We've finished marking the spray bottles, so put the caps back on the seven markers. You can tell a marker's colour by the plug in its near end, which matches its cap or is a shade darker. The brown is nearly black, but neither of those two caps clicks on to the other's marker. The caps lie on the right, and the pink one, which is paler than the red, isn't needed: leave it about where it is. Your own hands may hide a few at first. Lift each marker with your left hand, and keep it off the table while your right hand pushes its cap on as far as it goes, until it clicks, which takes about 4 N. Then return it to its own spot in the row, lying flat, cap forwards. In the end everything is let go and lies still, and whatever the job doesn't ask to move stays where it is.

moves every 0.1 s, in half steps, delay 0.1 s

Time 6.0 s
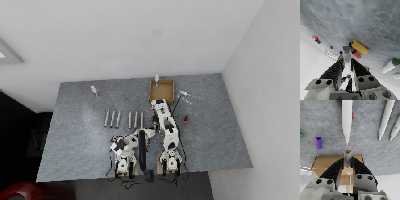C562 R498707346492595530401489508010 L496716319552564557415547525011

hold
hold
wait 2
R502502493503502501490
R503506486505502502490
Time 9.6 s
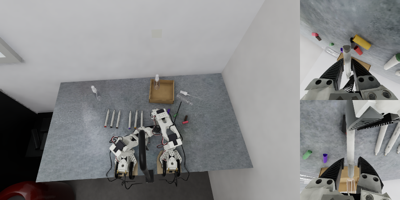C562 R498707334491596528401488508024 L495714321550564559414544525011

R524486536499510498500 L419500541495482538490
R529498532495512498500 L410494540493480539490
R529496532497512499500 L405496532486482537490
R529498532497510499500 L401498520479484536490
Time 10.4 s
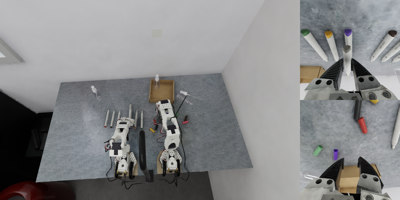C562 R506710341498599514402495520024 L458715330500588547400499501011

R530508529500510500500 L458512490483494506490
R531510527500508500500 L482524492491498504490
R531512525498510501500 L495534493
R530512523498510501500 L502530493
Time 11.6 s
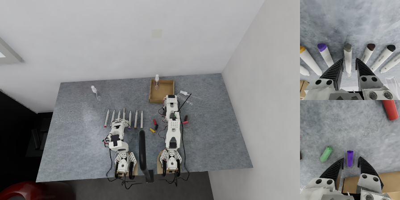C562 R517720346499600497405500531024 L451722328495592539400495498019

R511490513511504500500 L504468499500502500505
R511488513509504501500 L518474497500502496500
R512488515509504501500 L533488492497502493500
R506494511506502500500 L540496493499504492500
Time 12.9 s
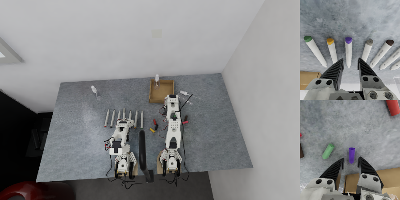C562 R518719347499600499406500533024 L460717327502592540400502499024

L503502497
hold
hold
R498504505502498499500 L504506499
R493508511504496500500 L504512499
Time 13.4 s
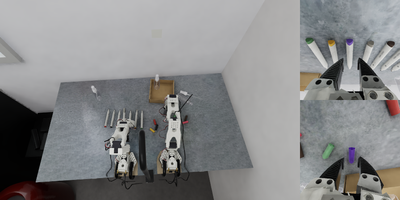C562 R518719347499600499405500533024 L461718327502592539400503499024

R495518504 L501520497
R497528497498498501500 L502522499
R497524493 L501522497
R498518494498500501500 L499520498
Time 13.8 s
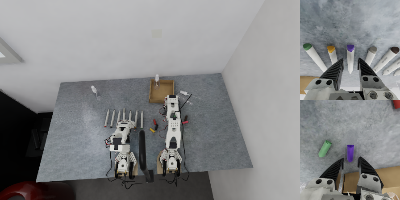C562 R518721349499600503405499532024 L461721326502592539400503499024

R496512495500502500476 L494512500501500502477
R492506497497502499476 L489504500501500502477
R494506496496502500486 L490502497498498501486
R495504498497500499491 L495502498498498501490
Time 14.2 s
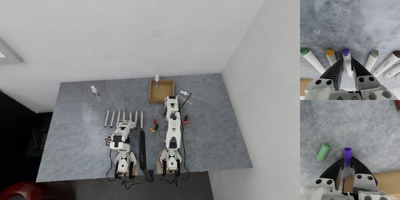C562 R518723348499600503405498532010 L461723327502592540400503500011

R495490498498500501491 L494486500500498500490
R497474497500500500491 L494470502503498501490
R490452502504498500491 L508458505507500497490
R482440504508496499491 L522454507511502494490
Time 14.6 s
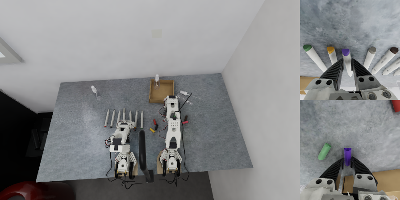C562 R518720348499600502405499532010 L461720326502592540400503500011

R451446512522484500491 L553468505520506486490
R425456516535474502491 L581484506529510476490
R413464507536472504491 L586502491525514471490
R415468496533474507491 L585506483520516469490
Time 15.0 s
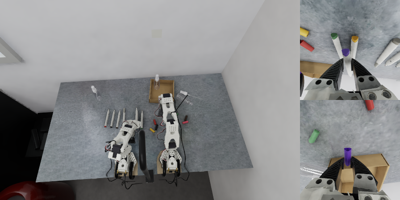C562 R507709351497598521402493519010 L473715327515584552401514506011

R446484482519484506491 L581506476515516466490
R476502471505494502491 L575504472511516466490
R493510477 L563504470506514470490
R494506485 L553504471505514473490
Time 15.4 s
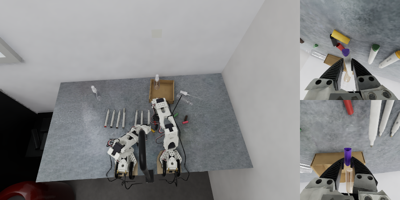C562 R498706348492594532401489508010 L490715322540570559409537519011

R496504491 L535504478502510482490
R496502495 L518502487498506490490
R497502497 L509500495
R497502497
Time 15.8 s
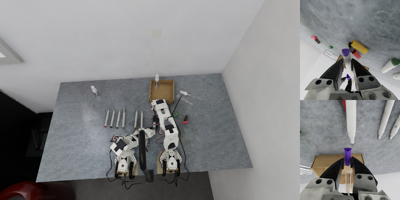C562 R498707347492595532401489508010 L496716319552564557415547525011

hold
hold
hold
hold
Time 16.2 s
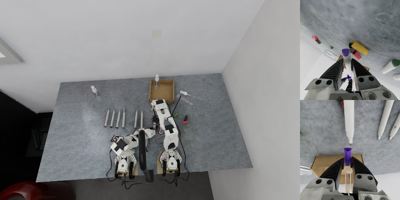C562 R498707346492595531401489508010 L496716319552564556415547525011

hold
R496500500500496500491
R493500498502492499491
R492500497502490499491
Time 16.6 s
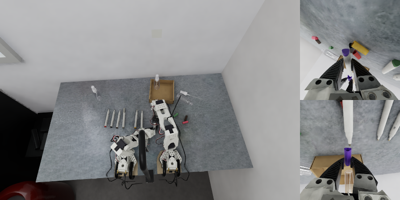C562 R497707346491594532401488507010 L496716319552564556415547525011

R494500496501492497491
R497502493502494499491
R500504489
R498506484499494498491
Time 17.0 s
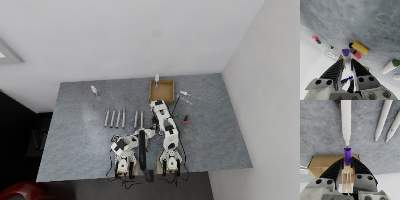C562 R496707345490594533401489504010 L496716319552564556415547525011

R497504482501492497491
R500508477497496499491 L500494506504498499490
R503514473493500498491 L502488512507498495490
R502516471493500498491 L502490510505498496490
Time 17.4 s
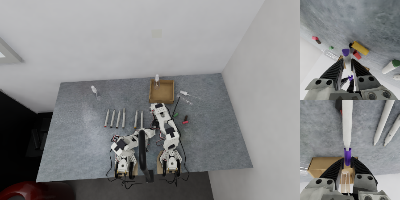C562 R496708342489593534401488501010 L496716318552564556415547525011

R500516472 L501492508
R499522468493498498491 L502492510
R496522467493496498491 L502492510
R498520471493496498491 L502490512505498496490
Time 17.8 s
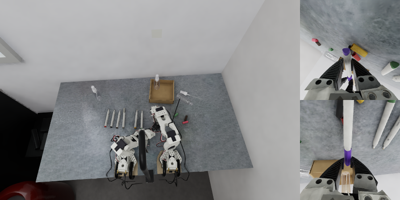C562 R496709339488593536401487501010 L496717317552565555415546525011

R498522471493498498491 L504488511507498495490
R499520475492496497491 L504490509505498496490
R500518477490496495491 L502490510505498496490
R499516481490496495491 L504490509505498496490
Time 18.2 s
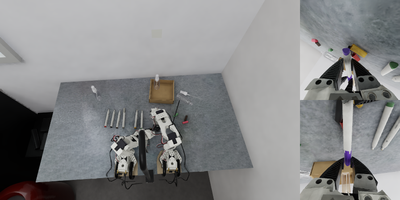C562 R496709338487591539401485501010 L496717317552566555415546525011

R499516481488496496491 L503492507
R499518481488496496491 L502492506
R499518481488496496491 L502492506
R499516481490496495491 L502494506
R500514483490496495491 L502496506
R503504497490498495515 L502494506
R507494508489498493515 L502494506
R506480511492498495512 L501494504
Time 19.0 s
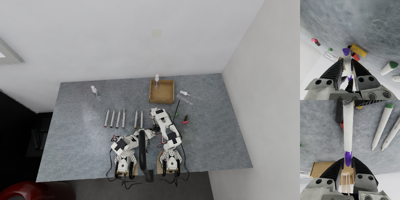C562 R496711336489594532401488501016 L497714320553561558416548525011

R504448533511502502500 L492524479489504511490
R504446528511502502500 L480524486487500518490
R506444528510502503500 L470516501491498522490
R521464528503518503500 L456508514494492528490
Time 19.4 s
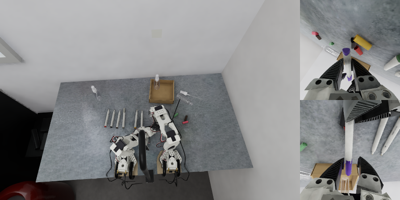C562 R496706336491596526400491499023 L496714321551563559415546525011

R537486531500532504500 L445504523492488531490
R544500526495536504500 L437498526490488531490
R546498525497536503500 L433498521487488533490
R547500523497536503500 L427500517482488532490
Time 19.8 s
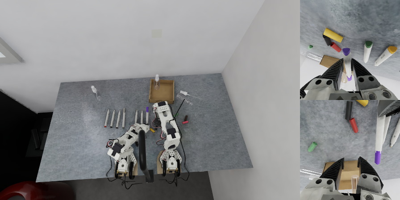C562 R502705339495597522402491517023 L484715325530576557405526515011

R546500521497534503500 L423504510476490533490
R546504519497534503500 L422508504473490530490
R546504519499534503500 L420512498471492524490
R547508517497532503500 L440514495477494517490
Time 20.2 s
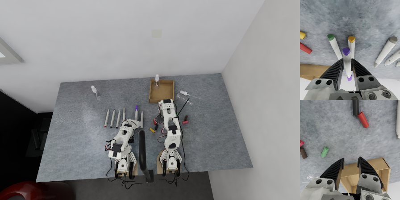C562 R510708341498599515408493538023 L468716327509588546400507506011

R545508517499532503500 L460514491482496509490
R545510517501532502500 L480524493489500504490
R544512520503532501500 L493536494494500502490
R545514517501532502500 L500532494
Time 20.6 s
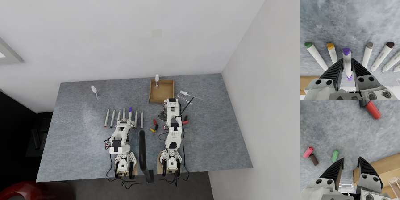C562 R518712341500600508417495556023 L460719327502592538400501503011

R544514513501530502500 L500526487494500500490
R545514511501530502500 L501516491
R544516509501530502500 L501512491
R540512510503526501500 L499508492496500500514
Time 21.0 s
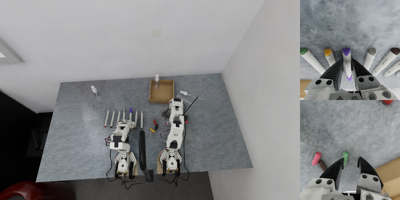C562 R524717341499600500430499571023 L460723327502592538400501503011

R534506511503520501500 L499504492496500500509
R524498512506514500500 L504496494497500499507
R516494513508508499500 L510490498
R511492513508504499500 L509478496497502499505
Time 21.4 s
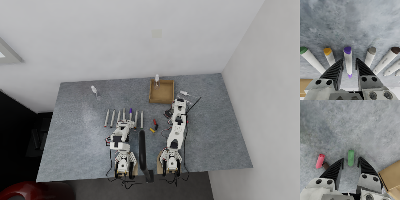C562 R528720341498600498437500577023 L460722327502592539400501502020

R511492513508504499500 L505468496498502501505
R512490515510504498500 L524474502500502496500
R511490513510504498500 L544484505500500489500
R509494507506504498500 L553492499500500487500
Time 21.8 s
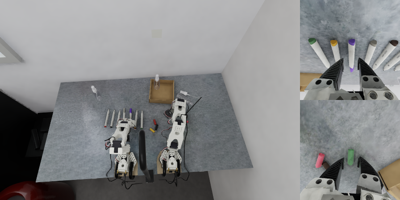C562 R528719341498600499437500578023 L463717327504592539400504501024

R505496507 L553496499500500487500
R504496505 L552502497500502487500
L554504495500502487500
L544508492498502490500
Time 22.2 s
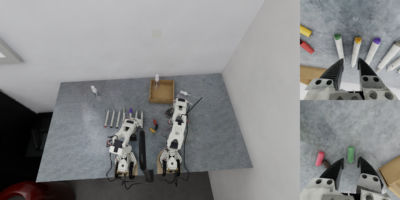C562 R529719342499600500438499578023 L473716327512591540401513499024

L531506492499502492500
L517504494
L507504495
L504504494
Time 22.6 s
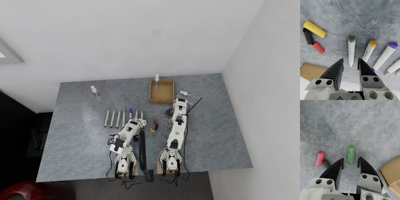C562 R529719342499600500438499579023 L478717327516590541402518499024

L504504494
L504504494
L502504495
L501504497
L501502497
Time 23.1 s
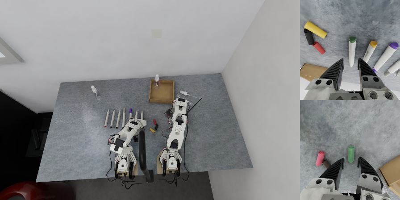C562 R529719342499600500438499579023 L478717327516590540402518500024

hold
hold
hold
R495516498498498501500 L497516497498500501500
R492530497 L492532495496498501500
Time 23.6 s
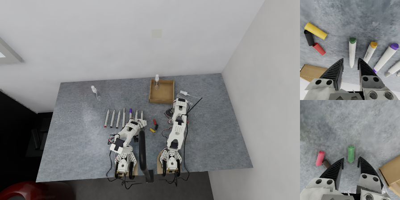C562 R529719342499600502438498579023 L479717327516590540402518500024

R493532492 L490536491494498502500
R495528487494498502500 L493528494
R493514494496498501476 L494518496499500503477
R494504500496498501476 L491510499499500503477
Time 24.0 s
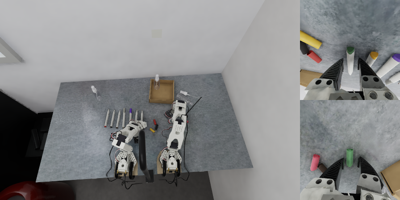C562 R529723342499600503439497579019 L479722326516590540402518500019

R494502500496498501486 L492506497497500503486
R495504498498498501490 L494506496496500501490
R495488498498498501490 L496488500498498501490
R495472498500498500490 L496472501500498500490
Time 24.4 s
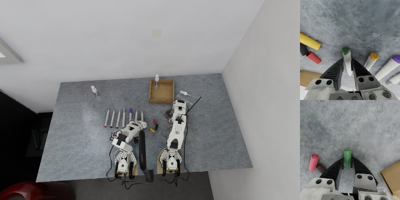C562 R529723343499600503439497579010 L478723326516591539402517500011

R492458501502514499490 L503460501504500499490
R487448505503528501490 L511454500507502495490
R477458513507556502490 L528470494515506488490
R470470522512584504490 L541486491523510481490
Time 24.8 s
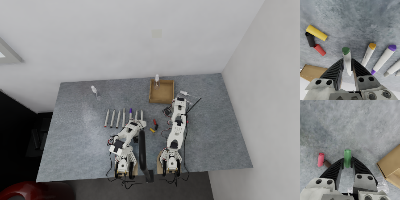C562 R528715343500600504454496589010 L480716326518589542402519501011

R464480522514590508490 L537500486521510481490
R462482525515588511490 L532502484517510483490
R462484519514588514490 L530506482511510485490
R461484515513588518490 L527508481510510486490
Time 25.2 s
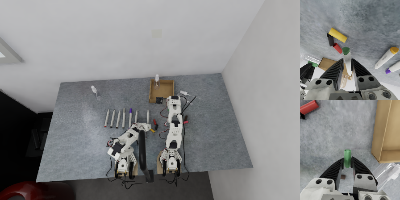C562 R521711347500599512522488597010 L488715323533579552406531512011

R459486511512588521490 L525508482510508486490
R456488508511588524490 L523508481508508486490
R455488506510586526490 L521506483508508486490
R453488505509586529490 L519506482506508487490
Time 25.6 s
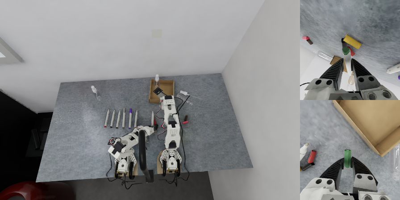C562 R513709350498598522580489559010 L494715321545569556411541521011

R452492497506586532490 L512504487503506492490
R451496489504584533490 L507504491502504495490
R464502477500554523490 L502504495
R477510468499526513490 L498504494
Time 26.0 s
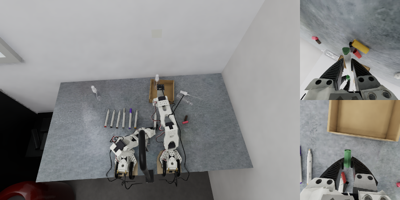C562 R504706350493595531600507500010 L496715319552564556415546526011

R488508475498510505490 L497502497
R494506483 L499502498
R496504491
R496504495
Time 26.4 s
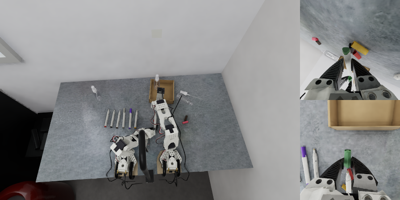C562 R503707346492595531599511491010 L496716318552565556415546526011

R497502497
R497502497
R497502497
R497502497
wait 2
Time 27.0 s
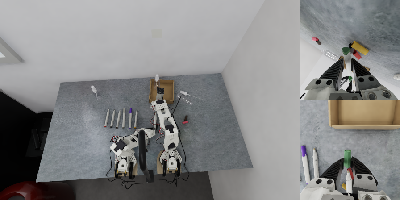C562 R502708346492595531599511492010 L496716318552565556415546526011

hold
R501504491502496499490
R501508485504492499490
R500504489502494499490
R500502494
R500500494
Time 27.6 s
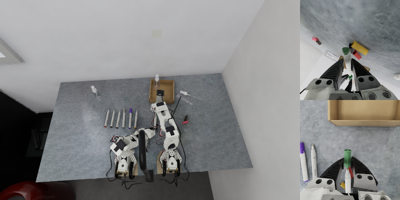C562 R502709344491595531599511494010 L496716318552565556415546526011

R498502490503500501490
R497504486
R499506481503498501490
R500510477498498501490 L500494506502498499490
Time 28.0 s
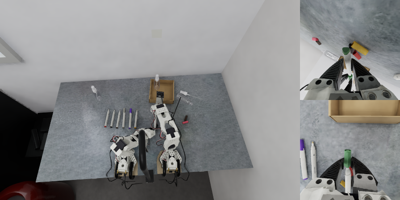C562 R502709341491594533599512495010 L496716318552565556415546526011

R500512472496498500490 L502490510505496496490
R500514472 L502490510505496496490
R498514473 L500494506
R499516475 L501494508
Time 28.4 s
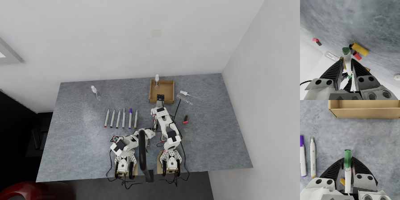C562 R502710338489593535599513495010 L496716318552565555415546526011

R499518475 L501494508
R498518473 L501492508
R497520469493498498490 L502490510
R498520473490496497490 L502490510
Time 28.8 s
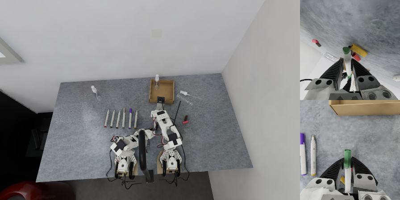C562 R502711336488591538599515495010 L496717317551566554415545526011

R500518477490496495490 L504490509505498496490
R499516481490496495490 L504490509505498496490
R499516481490496495490 L503492507
R501516480488496496490 L503492507
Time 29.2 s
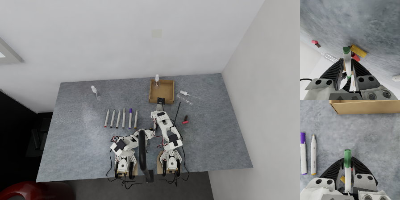C562 R501711336487591539599516495010 L496717317551567554414545526011

R501516480490498495490 L503492507
R500514483490498497490 L502494506
R501512485490498497490 L502494506
R503502497490498495514 L502494506
R506492511489498493514 L502494506
R504478511492498495512 L501496504
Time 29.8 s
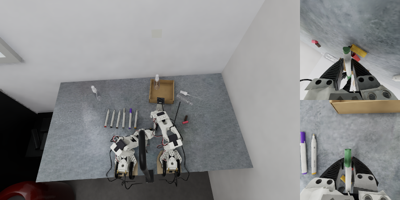C562 R501713333489594532599513496016 L497715319553563557416547526011

R497448531512502504500 L492526479489504511490
R501444530512502504500 L493522481491504510490
R504442528509502501500 L495514487494502507490
R506460521509502501500 L489510493493500509490
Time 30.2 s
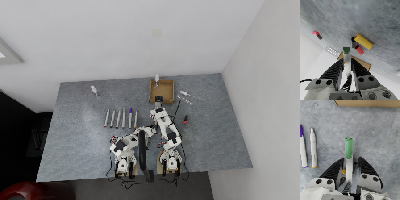C562 R501708334491596527599510497023 L497714320553561559416548526011

R504478518510502503500 L483508500491498516490
R505488513508504503500 L476504509489494521490
R503488514508504503500 L469496520489490521490
R509490512507488497500 L467490525489490521490
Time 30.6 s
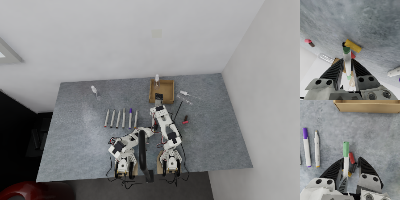C562 R501705335491596528599510497023 L493716320543572554410539520011

R512494508505472492500 L462492523486490525490
R514496503504448481500 L453498522478488527490
R517496504504428477500 L444502521473486530490
R517496504505416474500 L453508518474490523490
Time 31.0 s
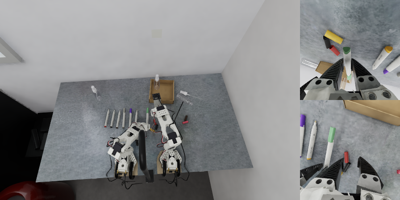C562 R503705336492596527596500528023 L484716324524586545403523509011

R518498502503410473500 L464512513480492516490
R515500499501410474500 L481522505490496508490
R513500500502410476500 L493530503
R506504498500406478500 L498526501
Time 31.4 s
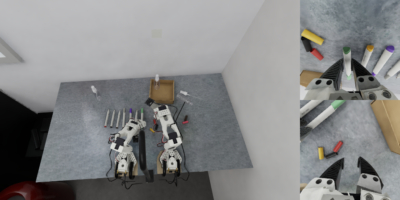C562 R505706335495598521554485583023 L478719326514592536401514503011

R498506494499406481500 L496524495
R493508492500406483500 L497512499
R489508493500404483500 L497508497
R485510493501404485500 L497504499498500501514
